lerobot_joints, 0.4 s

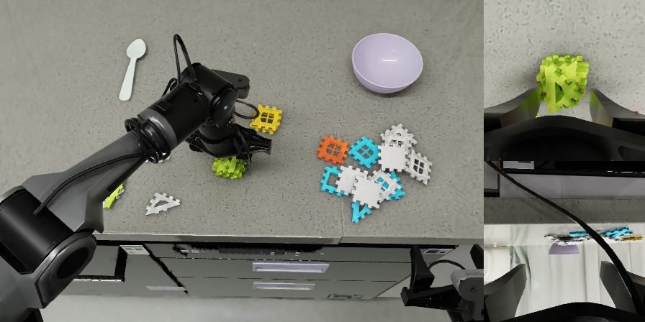R joints 1 -1 1 1 27 0, 169 -296 66, 92 10 -38, -9 100 3, 85. L joints -37 115 -96 3 68 -26, 353 48 55, 17 -12 -98, 22 97 -8, 53. Camera 4 -5 715, 45 4 -89, 2 -100 -3
{"right_j1.pos": 0.8, "right_j2.pos": -0.6, "right_j3.pos": 1.4, "right_j4.pos": 1.5, "right_j5.pos": 26.9, "right_j6.pos": -0.5, "right_grip.pos": 100, "left_j1.pos": -37.2, "left_j2.pos": 114.9, "left_j3.pos": -95.6, "left_j4.pos": 2.7, "left_j5.pos": 67.6, "left_j6.pos": -25.6, "left_grip.pos": 62}

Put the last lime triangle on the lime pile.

{"right_j1.pos": 0.8, "right_j2.pos": -0.6, "right_j3.pos": 1.4, "right_j4.pos": 1.5, "right_j5.pos": 26.9, "right_j6.pos": -0.5, "right_grip.pos": 100, "left_j1.pos": -29.4, "left_j2.pos": 102.7, "left_j3.pos": -80.6, "left_j4.pos": 1.7, "left_j5.pos": 64.7, "left_j6.pos": -16.4, "left_grip.pos": 63}
